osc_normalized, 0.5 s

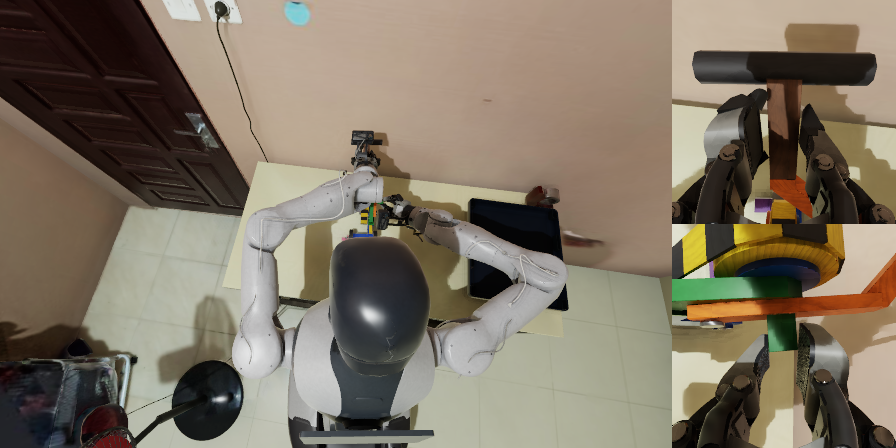R 506 -117 156, 59 65 -48, 68 -8 73, 21. L 641 -49 274, 85 -8 -52, -6 -100 5, 23. Camera 26 56 1227, 34 1 -94, -1 -100 -1

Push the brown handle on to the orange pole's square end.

[0.007, 0.001, 0.004, 0.000, 0.000, 0.000, 0.41, 0.002, 0.000, 0.000, 0.000, 0.000, 0.000, 1.00]
